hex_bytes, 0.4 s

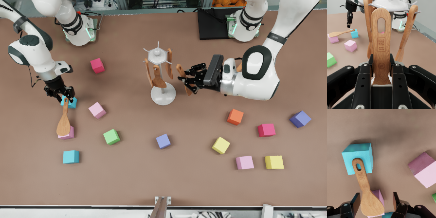R -547 943 362, -1 93 -37, 100 -2 -8, 61. L 53 744 392, -85 37 37, 38 -3 92, 27. Camera 1079, -3 95 31, 100 3 0

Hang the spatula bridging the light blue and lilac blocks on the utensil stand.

8117358A378166571452887A8268786D08FE852FF2
